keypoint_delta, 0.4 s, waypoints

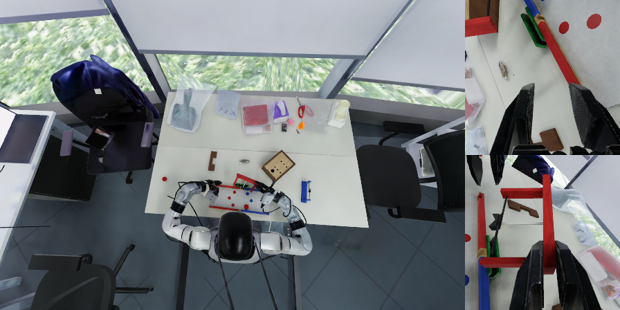R 132 981 182, -80 13 59, 39 -63 67, 10. L -59 1039 184, 69 69 20, -49 66 -57, 33. Camera 1122, 1 95 32, 100 -1 0

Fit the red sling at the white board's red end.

R462469556507539485485543467 L513483489464515535483523499
